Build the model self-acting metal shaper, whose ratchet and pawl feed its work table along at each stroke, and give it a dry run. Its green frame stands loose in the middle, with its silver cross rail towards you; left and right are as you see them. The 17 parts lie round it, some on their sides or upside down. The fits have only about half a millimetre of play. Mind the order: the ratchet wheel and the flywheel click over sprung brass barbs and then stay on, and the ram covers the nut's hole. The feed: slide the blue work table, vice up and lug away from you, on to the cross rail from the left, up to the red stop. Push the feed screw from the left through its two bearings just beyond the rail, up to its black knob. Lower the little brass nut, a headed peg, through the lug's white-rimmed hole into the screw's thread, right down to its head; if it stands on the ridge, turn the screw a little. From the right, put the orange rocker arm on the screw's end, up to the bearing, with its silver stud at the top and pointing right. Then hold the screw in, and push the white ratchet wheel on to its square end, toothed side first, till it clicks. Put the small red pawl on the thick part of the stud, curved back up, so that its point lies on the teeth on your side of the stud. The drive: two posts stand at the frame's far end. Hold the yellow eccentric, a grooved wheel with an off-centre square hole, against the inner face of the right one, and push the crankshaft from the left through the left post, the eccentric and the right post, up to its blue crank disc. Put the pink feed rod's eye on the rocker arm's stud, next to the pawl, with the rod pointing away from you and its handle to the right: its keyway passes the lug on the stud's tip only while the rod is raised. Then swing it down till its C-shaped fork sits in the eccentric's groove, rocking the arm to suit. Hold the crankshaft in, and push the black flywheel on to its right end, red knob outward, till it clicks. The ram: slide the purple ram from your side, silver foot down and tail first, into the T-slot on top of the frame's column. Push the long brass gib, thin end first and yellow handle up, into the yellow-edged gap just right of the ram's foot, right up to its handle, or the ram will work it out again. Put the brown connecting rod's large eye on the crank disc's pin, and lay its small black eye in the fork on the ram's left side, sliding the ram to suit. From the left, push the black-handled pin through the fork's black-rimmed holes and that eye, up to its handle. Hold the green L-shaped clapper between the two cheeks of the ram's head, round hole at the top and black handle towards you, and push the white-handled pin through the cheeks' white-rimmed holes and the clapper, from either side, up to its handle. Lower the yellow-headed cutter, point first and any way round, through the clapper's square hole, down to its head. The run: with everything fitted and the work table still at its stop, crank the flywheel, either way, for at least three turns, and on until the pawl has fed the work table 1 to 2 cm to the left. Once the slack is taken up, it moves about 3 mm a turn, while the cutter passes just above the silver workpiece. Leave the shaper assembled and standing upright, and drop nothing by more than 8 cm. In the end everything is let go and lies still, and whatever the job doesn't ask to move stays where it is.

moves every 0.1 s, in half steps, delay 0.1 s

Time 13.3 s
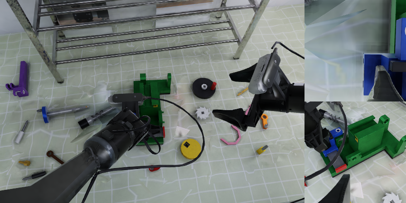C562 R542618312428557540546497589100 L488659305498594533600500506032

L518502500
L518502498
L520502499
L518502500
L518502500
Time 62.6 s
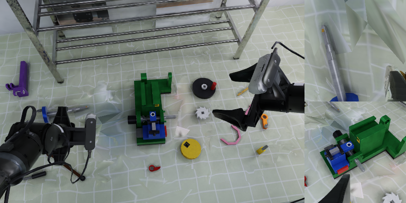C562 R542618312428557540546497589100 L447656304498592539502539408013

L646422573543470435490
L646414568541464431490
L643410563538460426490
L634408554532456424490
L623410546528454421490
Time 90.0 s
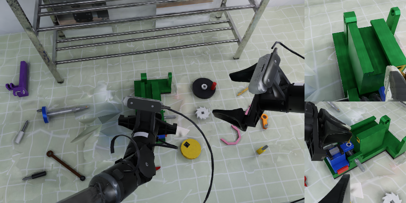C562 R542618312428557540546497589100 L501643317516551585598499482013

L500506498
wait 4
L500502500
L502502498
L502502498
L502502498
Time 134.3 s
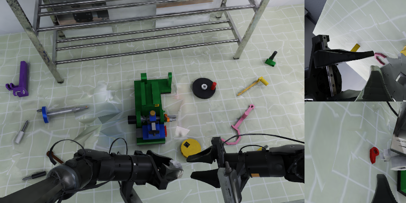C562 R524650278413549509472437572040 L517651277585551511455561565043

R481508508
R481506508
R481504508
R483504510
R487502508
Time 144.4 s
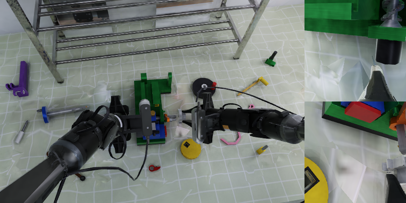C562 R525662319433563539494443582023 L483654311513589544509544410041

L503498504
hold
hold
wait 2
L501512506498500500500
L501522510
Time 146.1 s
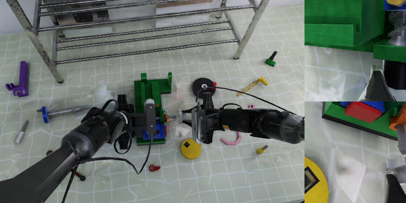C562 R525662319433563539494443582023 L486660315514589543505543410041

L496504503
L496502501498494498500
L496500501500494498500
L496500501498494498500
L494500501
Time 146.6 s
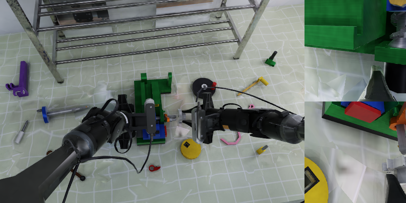C562 R525662319433563539494443582023 L486660316515589543506543410041

L496500499
L496502499
hold
hold
hold
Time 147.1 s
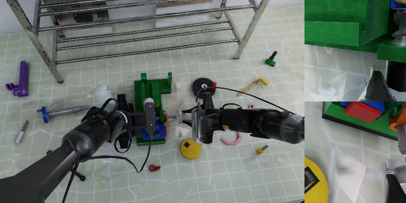C562 R525662319433563539494443582023 L485660316514589543507543410041

hold
L500500498500500500460
L500500498500500500460
L500500500500500500475
L500500500500500500475
L500500500500500500475
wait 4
L504498501508500499490
L510496501516502500490
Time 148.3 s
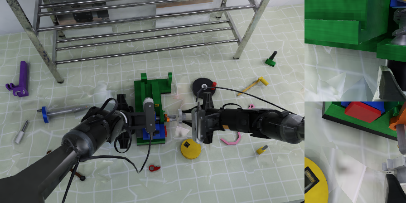C562 R525662319433563539494443582024 L485660316514589543508543410026

L508498501520500501490
L504500503520500501490
L504500503514500500490
L504500501508500499490
hold
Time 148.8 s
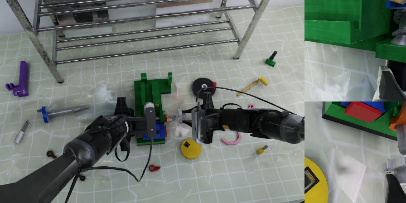C562 R525662319433563539494443582024 L485660316513585552507551414026

L504500501
hold
hold
hold
hold
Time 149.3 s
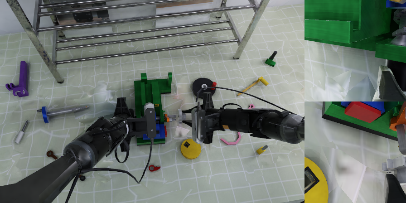C562 R525662319433563539494443582024 L485660316513584553508552415026

hold
R498498500
R496498499498500498490
R496498497496500497490
R496498499497498496490
R496498499
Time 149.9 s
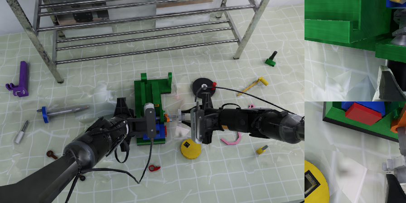C562 R524662318433564538494444582024 L485660316513584553508552415026

R496498501
hold
hold
hold
hold
hold
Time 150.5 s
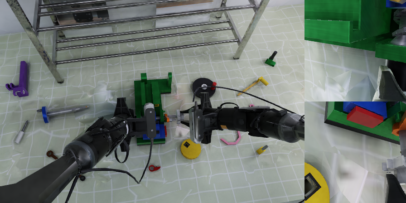C562 R524662318433565537492444583024 L485660316513584553508552415026

hold
hold
R498498500
R498498500
R496498499
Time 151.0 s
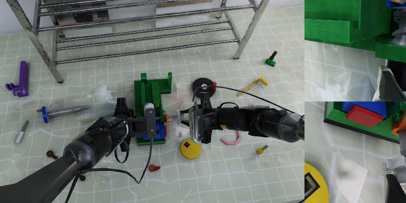C562 R524662318434565537492444583024 L485660316513584553508552415026

R496498501
R496500501
R496500501
R496502499
R494502501
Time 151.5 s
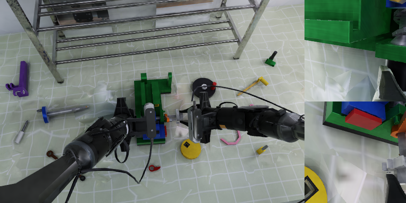C562 R523661318434565538492444582024 L485660316513584553508552415026

R494502501
R492502501
R492500501
R492500501
R492500501
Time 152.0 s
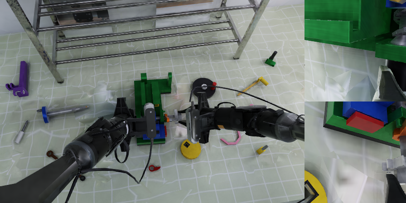C562 R522662318434565537491444582024 L485660316513584553508552415026

R494500501
R496500501
R494500501
R496500501
R500500500500500500490
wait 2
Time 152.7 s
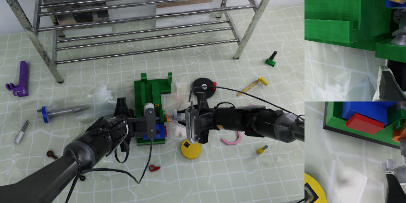C562 R522662318434565537491444582024 L485660316513584553508552415026

hold
R500502498500500502509 L502500500500500500509
R502504498
R500502498
R496502499
R494500499
R494500499
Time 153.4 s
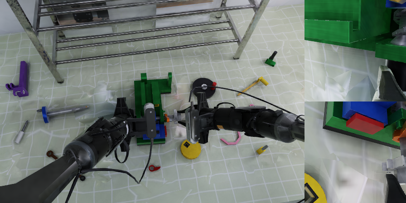C562 R522662318434565538491444582024 L485660316513584553508552415026

R490500499
R490500497
R488502496
R484502498
R482502498
R486502500
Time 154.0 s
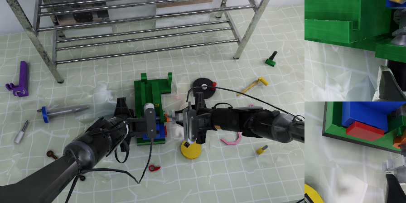C562 R520662318434565538492444582024 L485660316513584553508552415026

R488500500
R488500500
R488500498
R488500498
R490500499 L502500500
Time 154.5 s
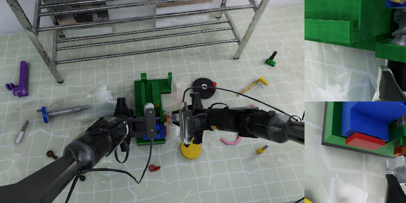C562 R518662318434565538492444582024 L485660316513584553508552415026

R490502499 L504498501
R492502499 L504498501
R492502501
R496498499
R496496499
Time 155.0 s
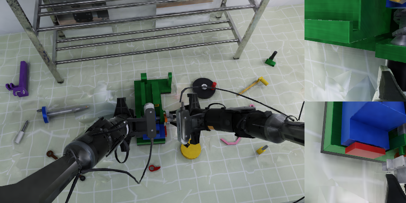C562 R516662318433565537492444583024 L485660316513584553508552415026

R494496499
R494496497
R494496497
R494496497
R494496497
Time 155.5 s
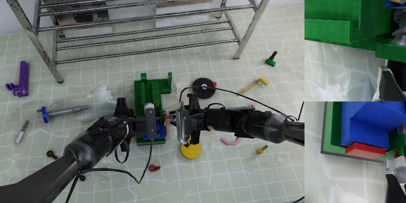C562 R516662318434565538493445583024 L485660316512584553508552415026

R494496497
R494496497
R494496497
R494496497
R494496497
R498496500502500500500
R502498502
R504498503500500500500 L500500500
R507500505 L498500500
R507502505
R509502505
R508502503
R508502503
R509504505
R511504506
R511504506
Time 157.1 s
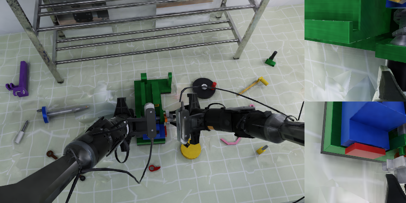C562 R516662318434565537493445583024 L485660316512584553507552415026

R511504506
R511504506
R511504506
R511504506
R509504505
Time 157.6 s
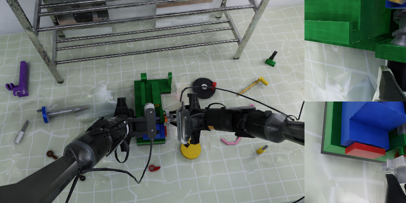C562 R516662318433565537493445583024 L485660316512584553507552415026

R509504505
R509504505
R510504503
R510504503
R508504503
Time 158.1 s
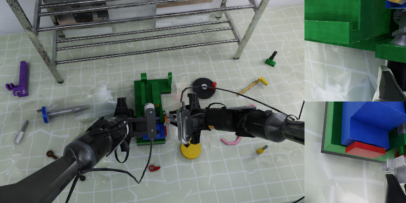C562 R516662318432564536492445583024 L485660316513584553507552415026

R508504503
R508504503
R506502503
R504502503
R504502503
hold
R498498498500500500514
R495496495500498502509
R487494490
R472490480499490508500
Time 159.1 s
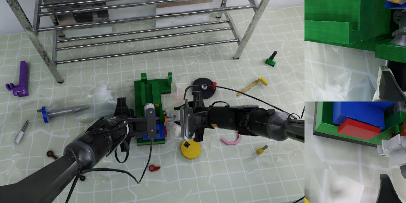C562 R520663320436566539494444583034 L485660316513584553507552415026

R471490478499490508500
R471490478499490508500
R471490478499490508500
R469488478499490508500
R474490481499492506500
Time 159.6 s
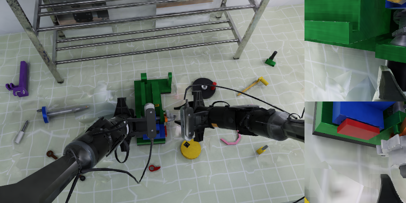C562 R519663320435565539493444583033 L485660316513584553507552415026

R480494485499494504500
R487496490
R495498495
hold
hold
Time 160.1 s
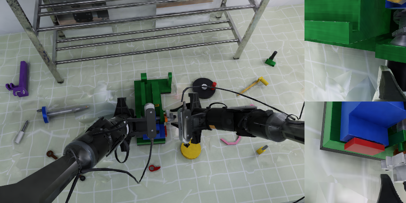C562 R516662318433564537492444583033 L485660316513584553507552415026

hold
L494504497488498500500
L491508495476498501500
L491508495468498500500
L493508493464498499500
L493508493462498499500
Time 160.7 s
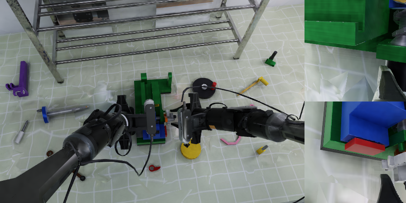C562 R516662318433564537492444583033 L485660316513589544507543410026

L493508493462498499500
L493508491462498499500
L493508491462498499500
L493508491462498497500
L493508491462498497500
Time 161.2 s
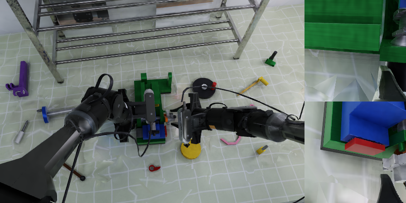C562 R516662318433564537492444583033 L485661316515596523508522403026

L497502494464498497500
L497498496466498498500
L496498497476498497500
L496500497486498498500
L496498497494498499500
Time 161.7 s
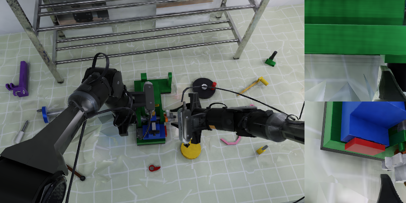C562 R516662318433564537492444583033 L485661315516599503508502400026

hold
hold
hold
hold
hold
hold
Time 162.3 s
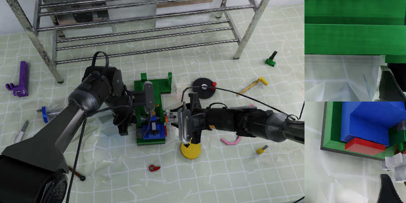C562 R516662318433564537492444583033 L485661315516599502508501400026

hold
hold
L498500498500500500514
L496502497500500502508
L496502497
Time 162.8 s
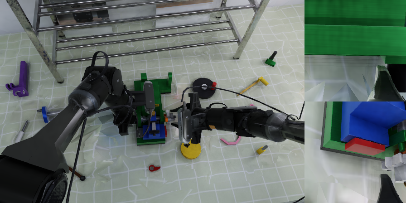C562 R516662318433564537492444583033 L486661315517599502509501400034

L494502497
L494502497
L494502497
L494502497
L494502499
L494502499
L494502497
L496502497
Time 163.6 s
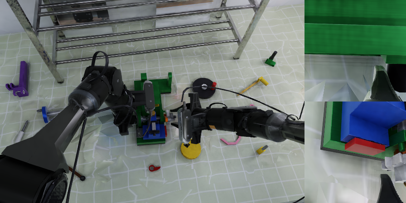C562 R516662318433564537492444583033 L486661315517599502509501400035

hold
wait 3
R506492499 L498492500
R513486496 L498482500
R524474489 L496466503502500498500
R533466482 L495448505
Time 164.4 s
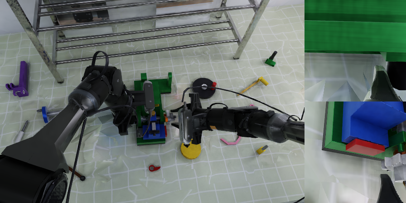C562 R517661317432564537492444583033 L485660315516599502509501400035

R538460489502502500500 L495436507506498497500
R537458495504506501500 L493432505506496497500
R519444525512516502500 L492422501508488489505
R505432553520526501500 L490414497510480483505
R498410580525546497500 L488388486514468474512
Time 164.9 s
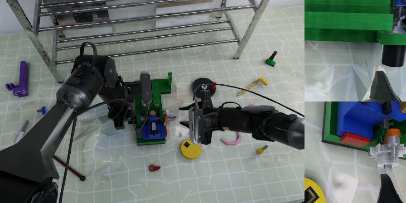C562 R522653317434563542495441581033 L484648316518598507511505401037

R490386593527560495500 L489372474515462466510
R490404563511562493500 L489360462515458460514
R493442525495546493500 L494404471510470471510
R489468492477544489500 L494404467508470469505
R472500440454532482505 L494396455509468465500
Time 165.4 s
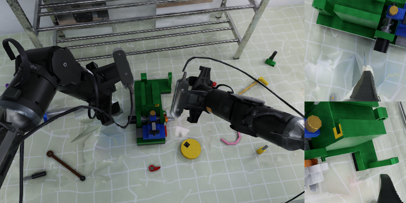C562 R520637329457561567519434572033 L480624312533591524535512407056

R455524397436526480505 L492374438512462457500
R447552364428508477500 L494366425514464453500
R445564352426496476500 L497370415514466451500
R449560350432486477500 L503404414512472453500
R449554350436480480500 L507436414510476457500
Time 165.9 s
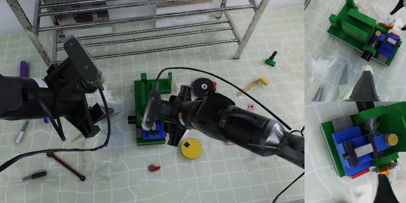C562 R510642306474589539521466592038 L477599298548577543558509419056

R455560363444480483500 L509486443504486470500
R460566376449480485500 L510518473502492482500
R474570420467486490500 L506520497501496492500
R483568459483492494500 L503508504
R491544489494498497500 L503496504
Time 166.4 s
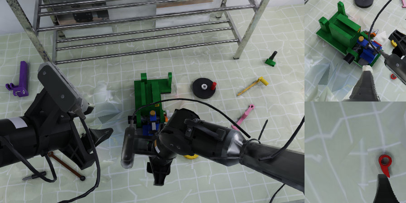C562 R502654281482598503507499600038 L478598288554569548566501425056

R496524499 L503494504
R498510502 L503494504
R498506502 L504494503
R498506502 L502496502
R498506502
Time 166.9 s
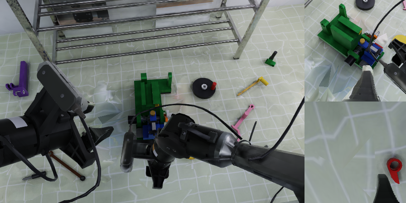C562 R502658280483598501507500600038 L478598289554568549566501425056

R498504502
hold
hold
hold
hold
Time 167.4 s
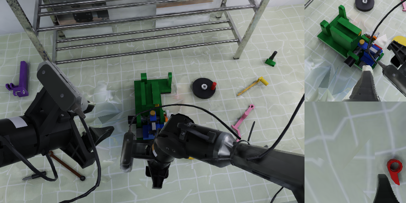C562 R502659280483599501507500600038 L478598289555568549566501425056

hold
R496516501500498502496
R492530501
R492536501
R496536499
R498522500
R500518500
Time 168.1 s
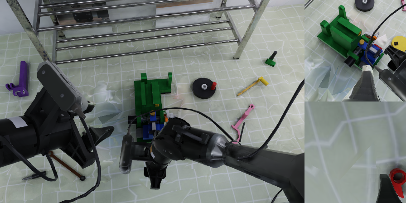C562 R500664281482598501506500600034 L478598289555568549566501425056

R500516498
R500518498
R500520498
R502516498
R502514498
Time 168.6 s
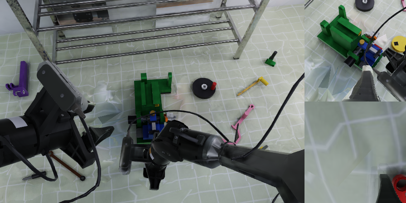C562 R500667281482598501506500600034 L478598289555568549566501425056

R502514498
R502510498
R502506498
R502504498
R502502498
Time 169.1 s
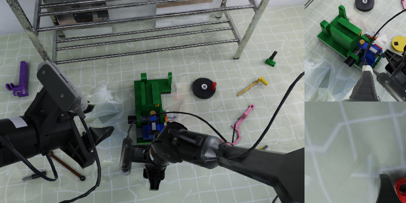C562 R500669281482598501506500600034 L478598289555568549566501425056

R502502498
R502502498
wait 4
R500500500502498500466
R500500500502498500466
R500500500500500500482
R500500500500500500484
R502500500500500500484
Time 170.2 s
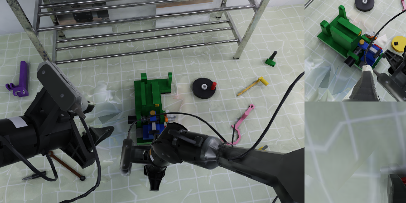C562 R500669280482598501506500600017 L478598289555568549566501425056

R502500500500500500484
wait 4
R500474500
R500446498498502500490
R510434487483526504490
R515430480471552508490
R518448474460570511490
R519468474454578510490
R519482474453580508490
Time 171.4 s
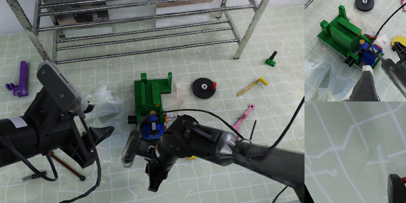C562 R502660276478597492530515594017 L478598289555568549566501425056

R517484476451580508490
R512480483453580508490 L505524493499506510500
R508478489454580510490 L510546483495512522500
R505476495455580508490 L514584472497524542494
R504476497455580508490 L515608462498534558494
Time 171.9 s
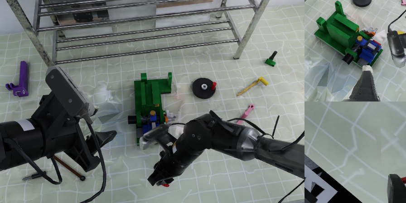C562 R506659271466591476572542555017 L480601287553571546562504422056

R504474501453580508490 L511612461505542567486
R504474503453580506490 L507604465511546568488
R505474509453580506490 L508588473518548565485
R505474511453580506490 L509578477522550561490
R506474515451580506490 L514564482529552556488
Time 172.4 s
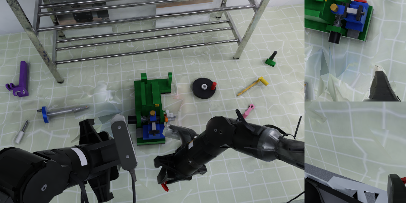C562 R508656270449581472585552494017 L484622278531588536525529408034

R508474519451578508490 L518552484531554553492
R509476521453574508490 L526540485534558547494
R509478521455570506490 L532534486537560543500
R508480519463556505490 L538526485537562539500
R506480519471544506490 L544522484538564535500
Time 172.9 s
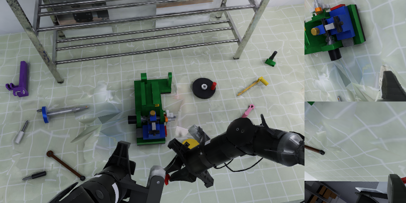C562 R510654273434572479566542438017 L490631273518587545473549417023

R502482514483526506490 L553518479538566531500
R499484510493514505490 L560516474539566527500
R497486506497506504490 L564518474539564523500
R497488506 L568522475538562519500
R497488504 L553532495524544513500
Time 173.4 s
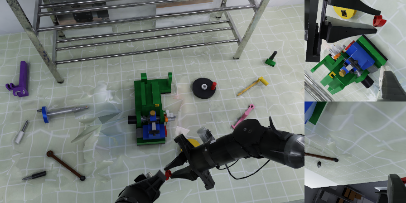C562 R511653275431570482556536426017 L501635267526578556431556454023

R497488504 L541538513513526508500
R497490504 L522528515506512503500
R498492502 L511514509
R498494502 L501506504
R496494499 L499504504
